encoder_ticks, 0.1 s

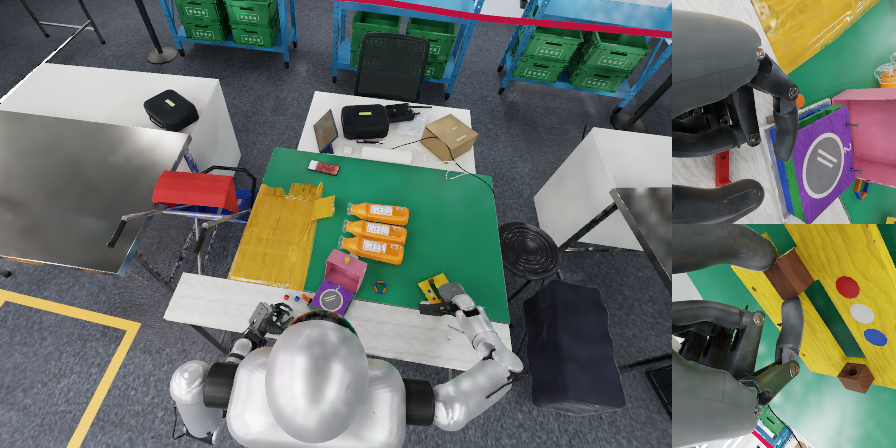R joints -41 -48 68 -57 34 -1 -6, 436 -459 36, 18 -14 -97, 88 47 10, 21, tips 20 107 113, 9 129 138, -4 97 79, -24 102 82, -45 98 76. L joints 13 6 -11 -90 2 -15 -17, 294 140 119, 27 -96 -9, -95 -25 -19, 19, tips 4 -108 113, -4 -126 140, -11 -95 78, -31 -98 78, -52 -94 71. Camera -85 -23 1341, 54 2 -84, 8 -100 3
1577,1500,2820,1400,2430,2035,1982,21,20,107,113,9,129,138,-4,97,79,-24,102,82,-45,98,76,2199,2121,1928,1027,2070,1881,1858,19,4,-108,113,-4,-126,140,-11,-95,78,-31,-98,78,-52,-94,71

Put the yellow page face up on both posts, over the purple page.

1576,1496,2818,1392,2428,2036,1985,0,19,106,114,9,129,138,-4,97,79,-24,102,82,-45,98,76,2199,2121,1928,1027,2070,1881,1858,21,5,-108,112,-3,-125,139,-11,-95,78,-31,-98,78,-52,-94,71
